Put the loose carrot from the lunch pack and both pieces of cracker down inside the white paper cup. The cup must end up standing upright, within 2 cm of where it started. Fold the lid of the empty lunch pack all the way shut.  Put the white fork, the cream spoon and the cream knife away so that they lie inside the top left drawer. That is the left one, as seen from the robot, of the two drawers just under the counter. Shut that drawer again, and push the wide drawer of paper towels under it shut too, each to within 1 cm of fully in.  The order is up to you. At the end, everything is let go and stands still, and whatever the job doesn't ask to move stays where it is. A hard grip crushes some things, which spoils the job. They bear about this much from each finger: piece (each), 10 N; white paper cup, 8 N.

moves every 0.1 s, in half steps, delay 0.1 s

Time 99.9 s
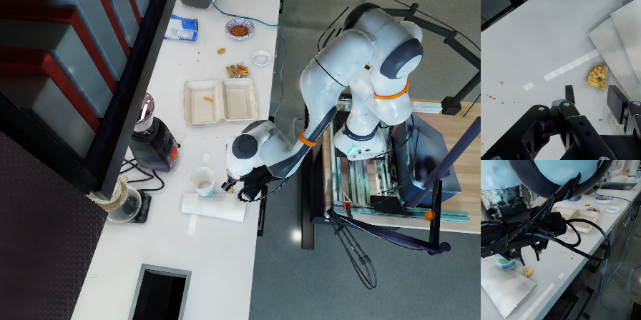C563 R489770362489598513438503421040e585645407

R490504478495508504500
R495504481495504504500
R498504483
R502504485
R505502487
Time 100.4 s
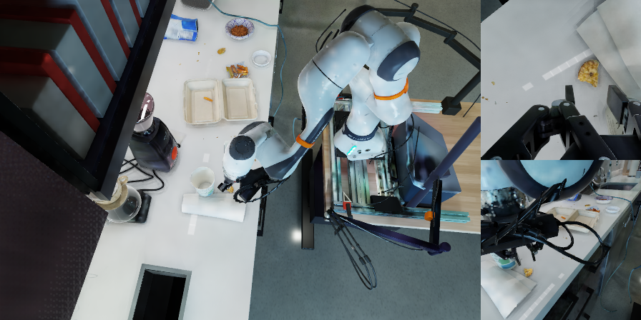C563 R487770361488598513436502423040e583646406

R506502485
R506502485
R509504489
R510504492
R509504496
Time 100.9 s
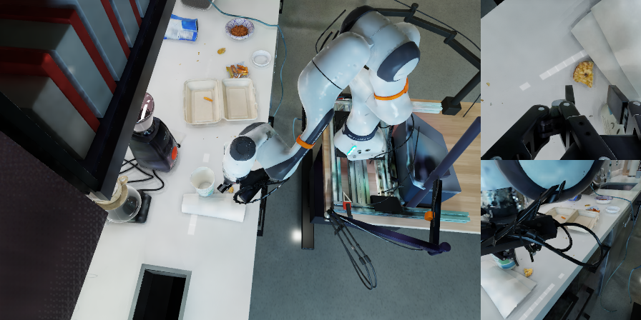C563 R486770359486598512436500423040e583646405

R509502501
R508500502
R506498501
R506498501
R504496500
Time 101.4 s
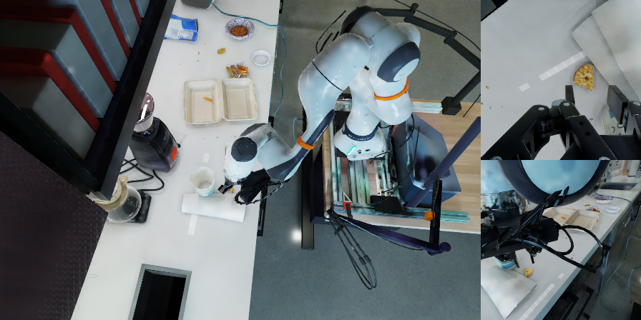C563 R487771359486598512436500423040e583646405

R504496500
R504494500
R503494499
R503496499
R502496501
R502498501
